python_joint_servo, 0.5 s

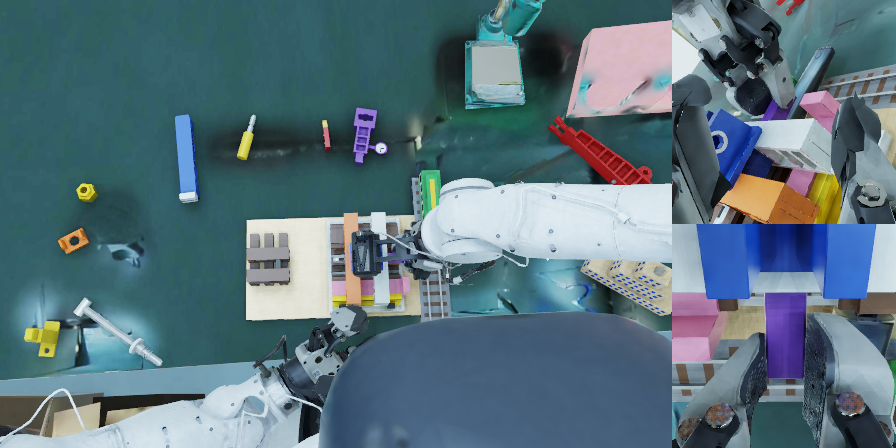R joints 13 -65 -45 -96 -13 -12 34, 364 -83 72, 2 24 -97, 100 -4 1, 16. L joints 61 -47 4 -94 94 41 25, 245 -3 135, 50 -86 6, -63 -41 -66, 49. Camera 170 52 1050, 26 -2 -97, -7 -100 0
right.servo_j([0.222, -1.140, -0.793, -1.674, -0.230, -0.204, 0.589])
right.gripper.move(0.016)
left.servo_j([1.069, -0.824, 0.077, -1.638, 1.647, 0.710, 0.442])
left.gripper.move(0.049)

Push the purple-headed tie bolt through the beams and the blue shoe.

right.servo_j([0.218, -1.142, -0.791, -1.670, -0.229, -0.204, 0.583])
right.gripper.move(0.031)
